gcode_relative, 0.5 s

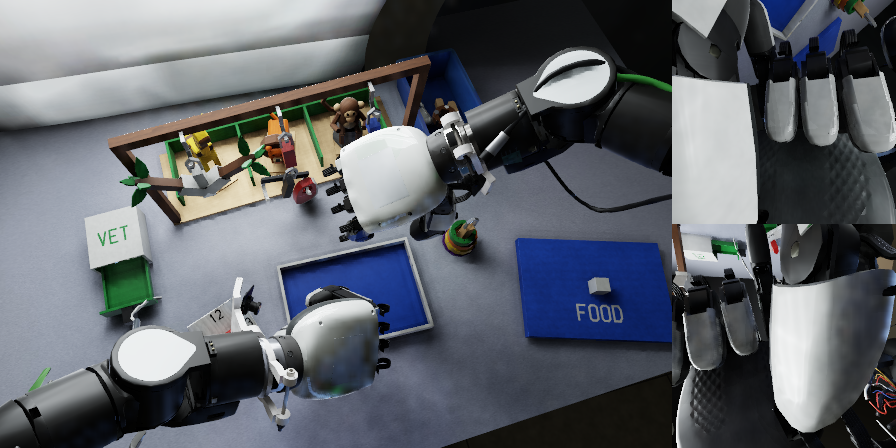R 409 -76 113, -26 4 -97, -14 -99 -1, 42, tips 22 108 81, 26 43 89, 23 74 8, 41 72 -2, 58 70 -13. L 323 26 58, 0 1 -100, -4 -100 -1, 6, tips 34 -87 67, 35 -59 73, 15 -76 6, 30 -74 -6, 46 -72 -18. Camera 225 27 636, 36 -7 -93, -20 -98 0

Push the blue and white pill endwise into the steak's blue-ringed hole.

T1 G91 G1 X0.0 Y0.0 Z0.0 A0.0 B0.0 C0.0 S40.5
T2 G91 G1 X-0.7 Y-2.7 Z-14.5 A0.0 B-0.1 C0.0 S0.0
